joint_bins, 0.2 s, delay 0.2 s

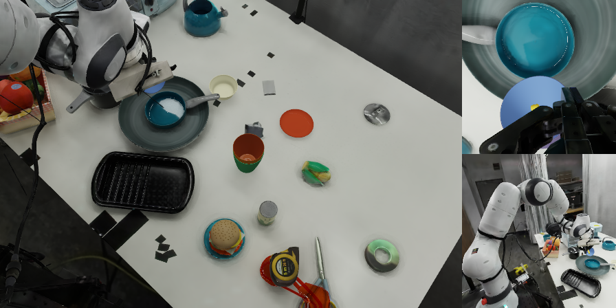R joints -7 37 7 -108 0 156 -49, 675 18 125, 17 7 -98, -75 66 -8, 4. Camera 192 -431 929, 43 17 -88, 39 -92 1

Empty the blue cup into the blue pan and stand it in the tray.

128 128 128 128 128 128 128 1
